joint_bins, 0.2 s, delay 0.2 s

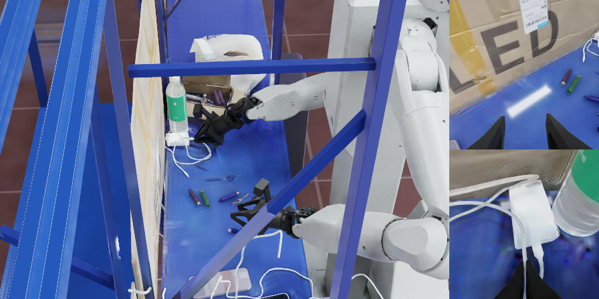R joints 14 -16 16 108 -33 -36 -38, 501 -209 24, 73 -16 -66, -17 -98 4, 2. L joints 5 79 -61 -124 42 -16 -24, 400 225 146, 82 -50 -29, -55 -82 -14, 37. Camera 503 1522 1564, -4 -74 -68, -100 5 0

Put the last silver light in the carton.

129 126 125 132 126 125 129 0 128 128 128 128 128 128 128 106
